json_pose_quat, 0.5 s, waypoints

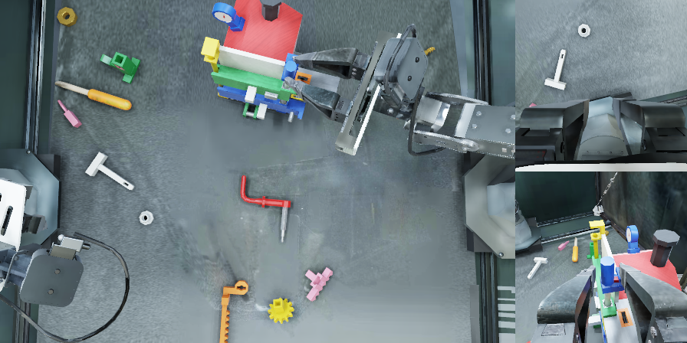R 169 -50 246, 38 91 -17, 92 -39 -1, 23. L -43 295 219, 0 0 -100, -96 28 0, 22. Camera 2 -2 719, 8 1 -100, -1 -100 -1
{"right": {"position": [0.169, -0.050, 0.246], "rotation": [0.359, -0.639, -0.421, -0.534], "gripper": 0.023}, "left": {"position": [-0.043, 0.295, 0.219], "rotation": [0.003, 0.602, -0.799, 0.001], "gripper": 0.022}}

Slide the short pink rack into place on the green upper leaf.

{"right": {"position": [0.149, -0.089, 0.254], "rotation": [0.359, -0.638, -0.420, -0.536]}, "left": {"position": [-0.060, 0.227, 0.198], "rotation": [0.020, 0.564, -0.826, 0.011], "gripper": 0.029}}
